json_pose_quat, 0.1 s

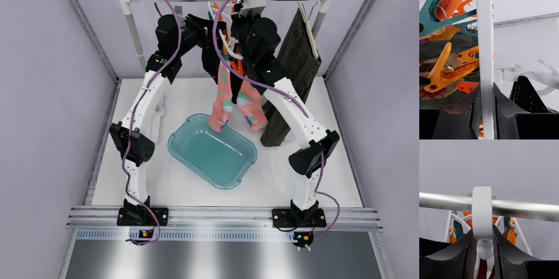R 503 -56 543, 94 17 29, 17 -99 1, 17. L 510 -6 488, 73 -68 7, -14 -5 99, 12. Camera -184 7 962, 49 3 -87, 1 -100 -3
{"right": {"position": [0.503, -0.056, 0.543], "rotation": [0.066, -0.593, -0.055, -0.800], "gripper": 0.017}, "left": {"position": [0.510, -0.006, 0.488], "rotation": [0.651, 0.641, 0.230, 0.335], "gripper": 0.012}}

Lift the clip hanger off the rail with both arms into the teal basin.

{"right": {"position": [0.491, -0.056, 0.561], "rotation": [0.070, -0.593, -0.058, -0.800], "gripper": 0.000}, "left": {"position": [0.498, -0.004, 0.507], "rotation": [0.650, 0.644, 0.226, 0.334], "gripper": 0.000}}
